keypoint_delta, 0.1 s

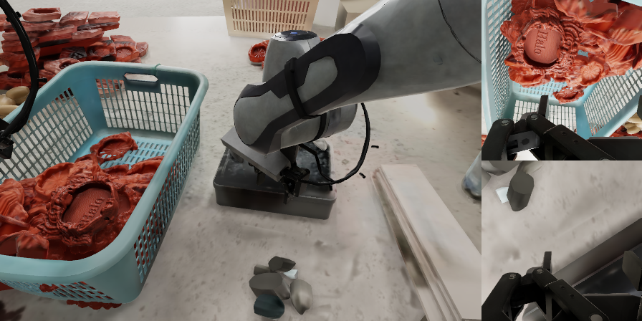R 72 536 503, -2 100 -2, -70 0 71, 74. L -348 282 330, -3 88 47, -100 0 -7, 88. Camera 672, 0 66 75, 100 0 0

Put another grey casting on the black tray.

R510505453494499501517500506
